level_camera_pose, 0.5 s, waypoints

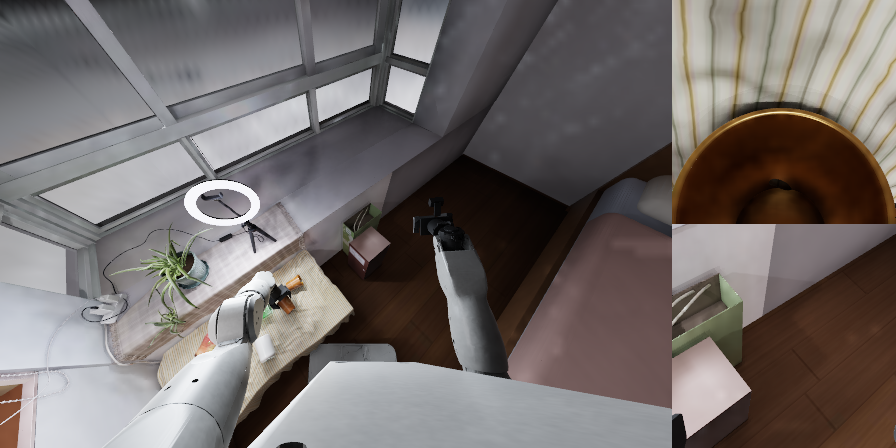R 354 634 442, 9 59 80, 99 -15 0, 89. L -308 1080 212, 28 92 -28, 69 0 72, 70. Base. Camera 1124, -2 83 55, 100 3 0
R588658361509559580599485500089 L423770303528592472569500572070 B500500500

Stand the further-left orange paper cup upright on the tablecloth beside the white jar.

R588658361509560580599485500089 L418767309525594476568501573065
